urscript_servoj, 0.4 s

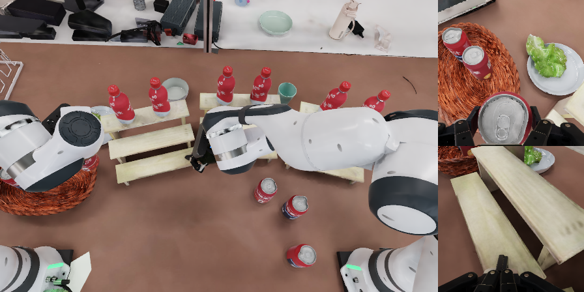R joints 49 34 11 -108 116 169 -134, 370 76 72, 14 70 -70, 98 -20 0, 0. L joints -5 -35 -40 -161 11 128 -104, 318 395 218, 25 44 -86, 87 -50 0, 67. Camera -4 12 938, 44 -5 -90, 0 -100 5
servoj([0.8556, 0.6021, 0.1845, -1.8826, 2.0175, 2.9565, -2.3434]) # right
rq_move(255) # right
servoj([-0.0830, -0.6162, -0.6907, -2.8061, 0.1859, 2.2376, -1.8111]) # left
rq_move(63) # left

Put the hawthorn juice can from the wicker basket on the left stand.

servoj([0.8601, 0.6169, 0.1769, -1.8766, 2.0334, 2.9507, -2.3615]) # right
servoj([-0.1800, -0.5065, -0.5811, -2.7250, 0.2468, 2.4347, -1.3957]) # left
rq_move(177) # left
